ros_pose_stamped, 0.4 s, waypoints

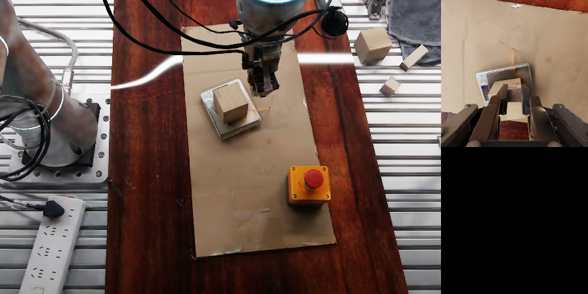R 432 63 132, 0 3 -100, 24 -97 -2, 18. Camera 365 -354 843, -1 37 -93, 100 1 0
pose: {position: {x: 0.4317, y: 0.0632, z: 0.1322}, orientation: {x: -0.993, y: -0.120, z: -0.004, w: 0.012}}
gripper: {position: 0.0176}

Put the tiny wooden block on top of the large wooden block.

pose: {position: {x: 0.3800, y: 0.0641, z: 0.1341}, orientation: {x: -0.991, y: -0.134, z: -0.001, w: -0.001}}
gripper: {position: 0.0000}
